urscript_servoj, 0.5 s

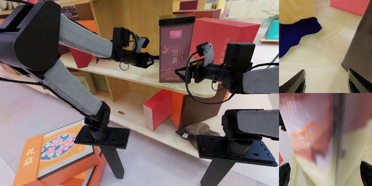R joints 5 46 10 25 -43 -7, 253 -95 75, 66 74 -14, 74 -67 -2, 98. L joints -15 69 36 4 20 8, 342 81 72, 71 -54 -45, -59 -81 4, 60. Camera -256 -3 319, 78 19 -59, 17 -98 -9
servoj([0.0811, 0.8012, 0.1707, 0.4329, -0.7462, -0.1230]) # right
rq_move(0) # right
servoj([-0.2588, 1.2094, 0.6327, 0.0755, 0.3485, 0.1420]) # left
rq_move(100) # left

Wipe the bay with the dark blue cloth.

servoj([0.0735, 0.7753, 0.1437, 0.4106, -0.7118, -0.1311]) # right
servoj([-0.2517, 1.4878, 1.0477, -0.1742, 0.1502, 0.0950]) # left
rq_move(98) # left
